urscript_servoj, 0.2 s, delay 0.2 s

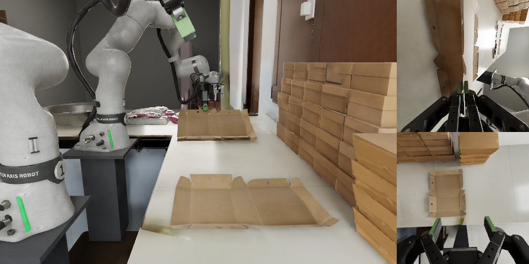R joints -4 -63 -8 -161 -3 126 -5, 344 -338 383, 46 0 -89, -1 -100 -1, 85. L joints 40 36 15 -101 -38 87 71, 392 569 107, 4 -80 -59, 1 -59 80, 4. Camera 357 -843 340, 0 97 -24, 100 0 0
servoj([-0.0627, -1.1023, -0.1309, -2.8178, -0.0485, 2.1957, -0.0925]) # right
rq_move(2) # right
servoj([0.7005, 0.6337, 0.2621, -1.7614, -0.6561, 1.5142, 1.2466]) # left
rq_move(244) # left

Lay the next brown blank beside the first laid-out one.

servoj([0.7263, 0.5682, 0.2564, -1.7191, -0.6815, 1.3007, 1.1641]) # left
rq_move(255) # left
